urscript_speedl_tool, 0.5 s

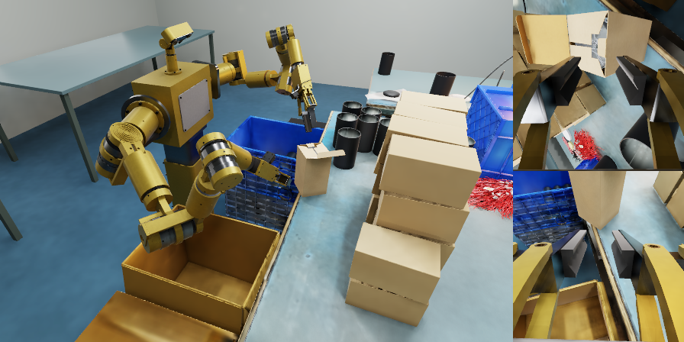R 78 564 779, 46 66 60, 79 1 -61, 29. L 201 513 1038, 19 74 -64, -20 67 72, 40. Camera 736, 0 56 83, 100 0 0

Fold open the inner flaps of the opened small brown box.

speedl(in_tool([0.000, 0.000, 0.000, 0.00, 0.00, 0.00]), a=5) # right
rq_move(172) # right
speedl(in_tool([0.016, 0.033, 0.047, -0.01, 0.02, 0.02]), a=5) # left
rq_move(46) # left
